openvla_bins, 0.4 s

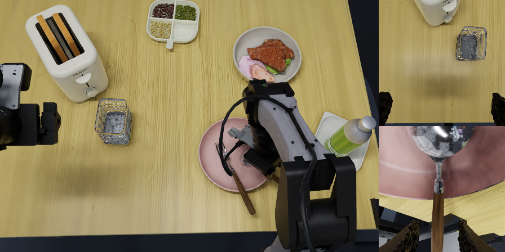R 202 106 821, 28 64 72, 73 -63 27, 39. L -284 -9 609, 1 -9 100, 100 0 -1, 94. Camera 873, 0 -36 -93

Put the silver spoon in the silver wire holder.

129 135 142 127 128 127 108 128 128 128 128 128 128 255
